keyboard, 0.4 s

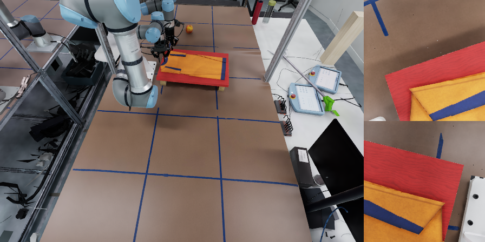R -140 834 1118, 1 100 1, -99 1 -11, 33. L -86 832 1261, 0 100 -1, 90 -1 -43, 33. Camera 979, 0 82 57, 100 0 0

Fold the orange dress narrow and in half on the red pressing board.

R> a1 s1 e1 L> a4 f1 w1
